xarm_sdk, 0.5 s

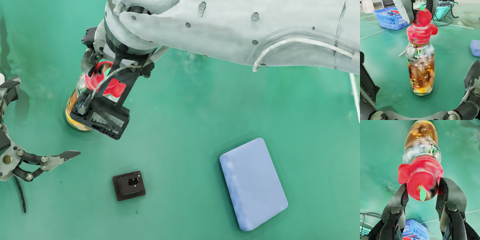R 413 52 195, 1 0 -100, 47 88 1, 41. L 354 132 161, 58 -81 11, -81 -58 0, 121. Camera 154 201 852, 25 -35 -90, -10 -94 33
right.set_servo_cartesian([413.1, 52.4, 195.0, 179.7, 0.3, 152.2])
right.set_gripper_position(286)
left.set_servo_cartesian([353.8, 132.5, 161.1, -0.3, -83.8, 125.9])
left.set_gripper_position(850)

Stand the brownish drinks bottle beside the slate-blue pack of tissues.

right.set_gripper_position(0)
left.set_servo_cartesian([387.2, 89.9, 113.3, -3.9, -87.7, 129.6])
